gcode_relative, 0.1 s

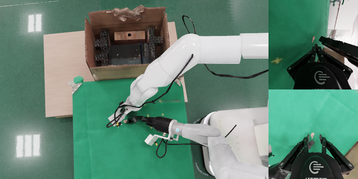R 535 -111 47, 22 14 -97, 55 -84 1, 46. L 501 -118 27, 81 -32 -50, 46 -18 87, 0. Camera 497 59 1327, -2 -24 -97, -100 6 0

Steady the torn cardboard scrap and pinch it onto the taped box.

T1 G91 G1 X-0.1 Y2.8 Z-1.8 A0.2 B0.1 C-0.1 S45.2
